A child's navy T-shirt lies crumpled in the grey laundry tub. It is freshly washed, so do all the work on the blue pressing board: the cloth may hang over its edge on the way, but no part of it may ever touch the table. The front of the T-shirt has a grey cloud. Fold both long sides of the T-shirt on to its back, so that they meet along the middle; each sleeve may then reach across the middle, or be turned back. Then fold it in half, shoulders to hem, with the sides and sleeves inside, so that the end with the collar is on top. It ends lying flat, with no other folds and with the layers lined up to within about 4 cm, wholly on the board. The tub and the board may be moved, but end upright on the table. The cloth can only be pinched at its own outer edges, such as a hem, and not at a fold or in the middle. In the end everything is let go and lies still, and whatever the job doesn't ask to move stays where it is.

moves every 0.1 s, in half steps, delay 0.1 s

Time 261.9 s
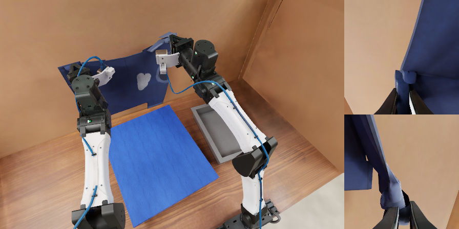C552 R501587406454485587496402481011 L418597378443485581493599514011

L496500498
hold
R501494498
R501496498
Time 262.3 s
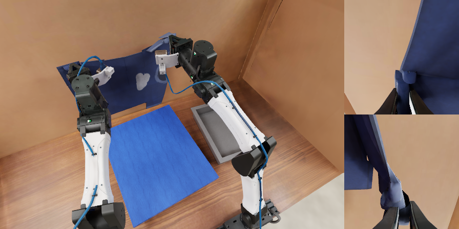C552 R501588406454485587496402481011 L417597378442484580492599514011

hold
hold
hold
hold
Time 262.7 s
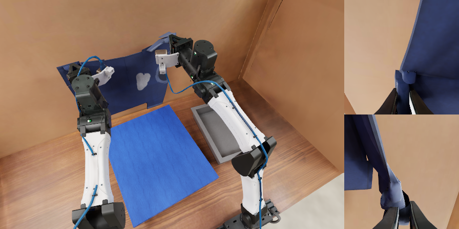C552 R501587406454485587496402481011 L417597378442484580492599514011

hold
hold
hold
hold
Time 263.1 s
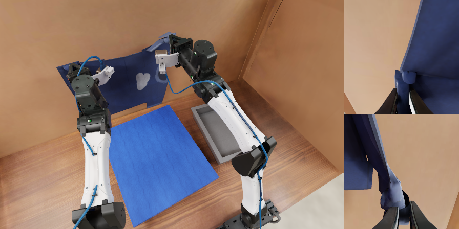C552 R501587406454485587496402481011 L417597378442484580492599514011

hold
hold
hold
hold
hold
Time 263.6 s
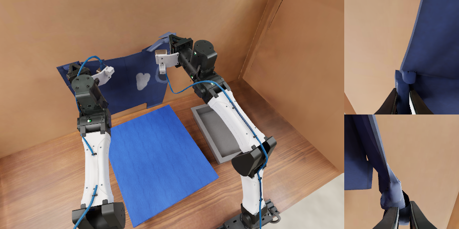C552 R501587406454485587496402481011 L417597378442484580492599514011

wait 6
R508508486 L505508487
R513516473 L513518473
R522522457 L520534461
R532502442 L526522446
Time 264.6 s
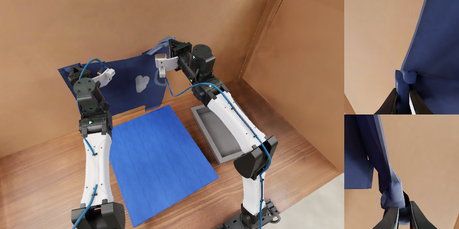C552 R500593406453487588495402483011 L418601378442484580492599514011

R541490431505502504490 L533504431
R542496429505502504490 L532502422
R541512432 L532516422
R537528437 L530532426
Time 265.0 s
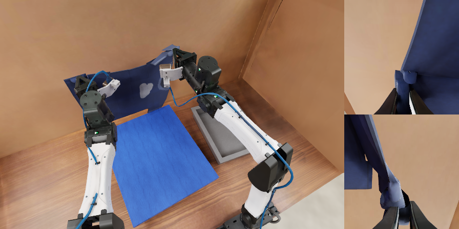C552 R505597397454486587496402482011 L422605371443484580493599515011

R537538437 L531546429
R537540435 L531550429
R541536431 L535546421
R544532425 L537542416
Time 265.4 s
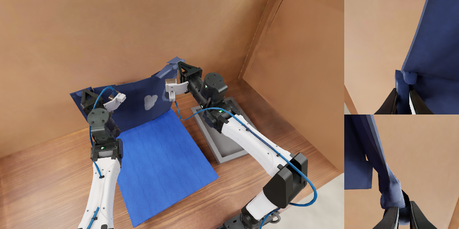C552 R509605388453487588495402483011 L427614362443484580493599515011

R535516441 L528526432
R535516441 L528524432
R538524438 L529532425
R537526442 L529534430
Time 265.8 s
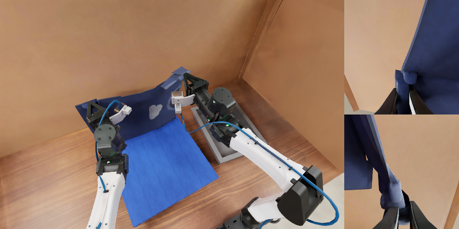C552 R514610379454486587496402482011 L432619352443483580493599515011

R536522439 L530534426
R537526435 L530538422
R535528441 L528538427
R535530441499502497490 L528542427491498501490
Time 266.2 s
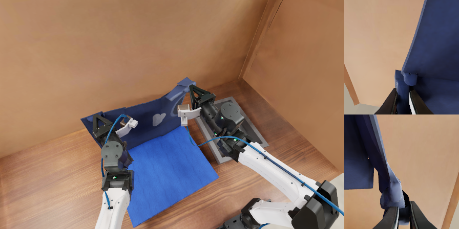C552 R520616369453486587496402482011 L437624343443483580493598516011

R536534439493502495490 L529548423488498497490
R532536442492502494490 L529548425486498497490
R534534443490502494490 L529552425483498493490
R534540443484502491490 L527558423480496492490
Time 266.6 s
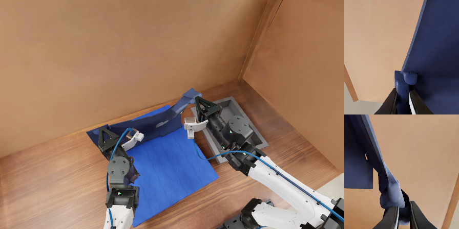C552 R524620359453490588494401486011 L442629333443488581494599511011

R532542444484502491490 L526558426480496490490
R531540446483502493490 L524560426482496486490
R531544446480502492490 L523566423480496485490
R527542455480502492490 L519560432482496486490
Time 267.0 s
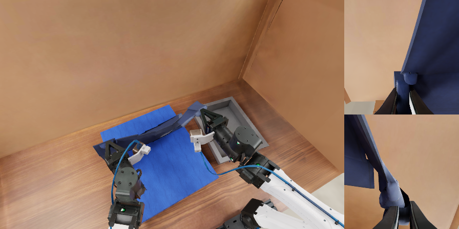C552 R529627350452502588487401496011 L448637323443500582498600498011

R526542459476504490490 L517562433479494483490
R523550460469504485490 L517570433472494478490
R518528471478504491490 L513552447482494482490
R518506471480504496490 L512538451488492478490
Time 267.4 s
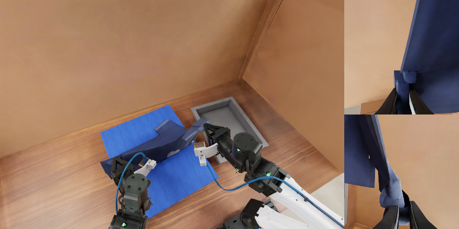C552 R532639342454524586475404514011 L452648314444520580503597478011

R521508465474504494490 L516540446480492475490
R520522461467504491490 L520546441475492470490
R517524464467504491490 L522536446481492466490
R513528469465504490490 L522538453481490466490
